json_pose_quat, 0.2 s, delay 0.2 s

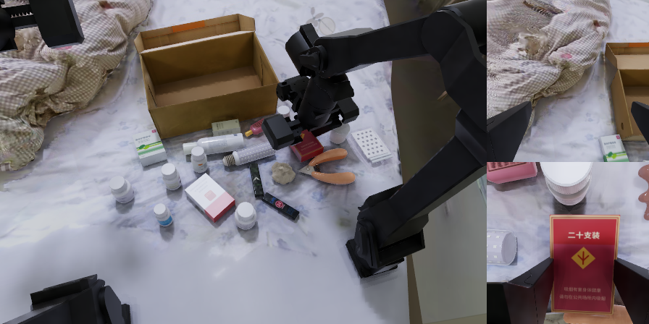R 261 -196 26, 13 2 -99, 16 -99 1, 45. L 352 228 289, 75 2 -66, 3 -100 -1, 86. Camera -84 30 552, 52 -14 -85, -26 -96 0
{"right": {"position": [0.261, -0.196, 0.026], "rotation": [0.003, -0.995, -0.080, -0.065], "gripper": 0.045}, "left": {"position": [0.352, 0.228, 0.289], "rotation": [0.008, -0.910, -0.011, -0.415], "gripper": 0.086}}

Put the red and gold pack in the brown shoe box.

{"right": {"position": [0.275, -0.185, 0.105], "rotation": [0.001, -0.995, -0.068, -0.069], "gripper": 0.041}, "left": {"position": [0.315, 0.215, 0.238], "rotation": [0.003, -0.948, -0.006, -0.318], "gripper": 0.076}}
